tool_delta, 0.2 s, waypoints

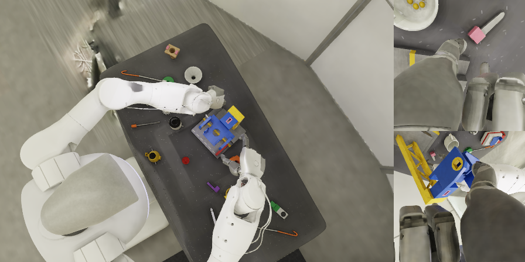R 130 1008 91, -33 88 36, -73 1 -69, 83, tips -59 -50 198, -58 -146 197, -23 -77 97, -4 -81 91, 15 -88 82. L 74 1265 353, -7 91 41, 98 0 18, 41, tips -46 74 199, -46 125 198, -21 75 100, -1 76 94, 18 83 84. Camera 1322, 0 99 16, 100 0 0

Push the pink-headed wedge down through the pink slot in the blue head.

R500500500500500500502i500500500 L499500508500500500499
